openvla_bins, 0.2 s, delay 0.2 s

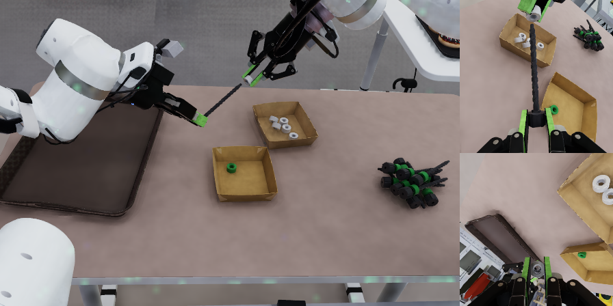R 49 -172 1024, -65 66 38, 68 73 -9, 21. L -71 -73 980, 74 40 53, 50 19 -84, 25. Camera 709, 8 -73 -67

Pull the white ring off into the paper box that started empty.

143 145 136 139 126 121 0 128 128 128 128 128 128 0
